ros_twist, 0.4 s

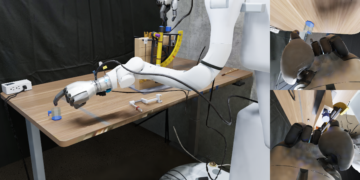R 511 -76 377, 0 -1 -100, -44 -90 1, 42, tips -85 -137 224, -81 -189 225, -38 -138 130, -17 -140 127, 0 -149 119. L 480 618 73, 61 15 -78, -23 97 1, 55, tips -62 138 220, -62 205 221, -22 149 125, -2 151 121, 15 158 110. Camera -520 1135 496, 69 -64 -32, -68 -73 0

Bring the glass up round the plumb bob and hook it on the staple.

right_twist: {linear: {x: 0.000, y: 0.000, z: 0.000}, angular: {x: 0.00, y: 0.00, z: 0.00}}
right_gripper: {position: 0.045}
right_thumb: {thumb_x: 0.000, thumb_y: 0.000, thumb_z: 0.000}
right_index: {index_x: 0.000, index_y: 0.000, index_z: 0.000}
right_middle: {middle_x: 0.000, middle_y: 0.000, middle_z: 0.000}
right_ring: {ring_x: 0.000, ring_y: 0.000, ring_z: 0.000}
right_little: {little_x: 0.000, little_y: 0.000, little_z: 0.000}
left_twist: {linear: {x: 0.003, y: 0.031, z: -0.002}, angular: {x: -0.18, y: -0.01, z: 0.16}}
left_gripper: {position: 0.058}
left_thumb: {thumb_x: 0.000, thumb_y: 0.000, thumb_z: 0.000}
left_index: {index_x: 0.000, index_y: 0.000, index_z: 0.000}
left_middle: {middle_x: 0.000, middle_y: 0.000, middle_z: 0.000}
left_ring: {ring_x: 0.000, ring_y: 0.000, ring_z: 0.000}
left_little: {little_x: 0.000, little_y: 0.000, little_z: 0.000}
